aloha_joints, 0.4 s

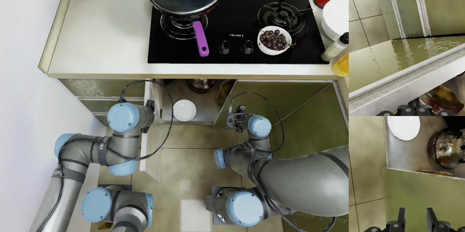R joints -76 -97 -153 7 83 -75, 429 -327 441, 49 2 -87, 87 -4 49, 29. L joints -95 -57 -133 -57 85 -81, 336 84 658, 40 -10 -91, 88 -23 41, 0. Camera 32 -24 1409, 38 2 -93, 2 -100 -1
[-1.661, -0.990, -2.319, -1.003, 1.483, -1.416, 0.00, -1.320, -1.695, -2.666, 0.130, 1.453, -1.308, 0.34]

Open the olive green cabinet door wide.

[-1.618, -0.977, -2.322, -1.019, 1.467, -1.375, 0.00, -1.326, -1.747, -2.667, 0.181, 1.459, -1.343, 0.33]
